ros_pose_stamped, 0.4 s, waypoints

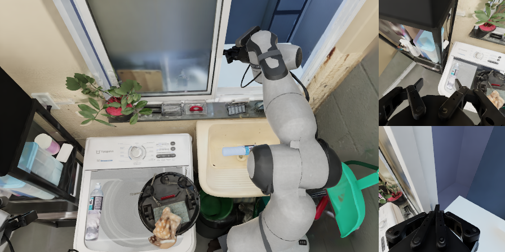R 752 -517 634, 78 38 -49, 44 -90 0, 0. L 348 390 591, 46 0 -89, 0 -100 0, 88. Camera 51 -84 1406, 45 -17 -88, -35 -93 0
right_pose: {position: {x: 0.7515, y: -0.5173, z: 0.6335}, orientation: {x: -0.842, y: -0.194, z: -0.490, w: 0.113}}
right_gripper: {position: 0.0003}
left_pose: {position: {x: 0.3482, y: 0.3900, z: 0.5912}, orientation: {x: 0.972, y: 0.001, z: 0.235, w: 0.000}}
left_gripper: {position: 0.0884}

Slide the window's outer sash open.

right_pose: {position: {x: 0.7493, y: -0.5151, z: 0.6329}, orientation: {x: -0.839, y: -0.204, z: -0.490, w: 0.117}}
right_gripper: {position: 0.0000}
